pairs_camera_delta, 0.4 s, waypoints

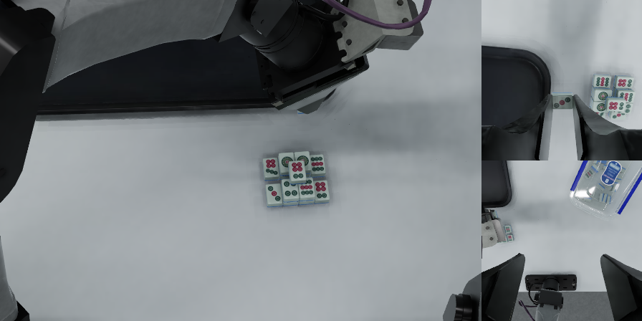R 269 -172 533, -1 -6 100, 100 1 1, 87. L 75 -72 752, 54 29 79, 13 90 -42, 22. Camera 717, 1 -43 -90

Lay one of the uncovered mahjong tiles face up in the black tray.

R: position x=+0 y=+0 z=+0 | L: position x=-63 y=-79 z=+34 rotation rx=-0.5 ry=+2.1 rz=+2.5 grip=-11
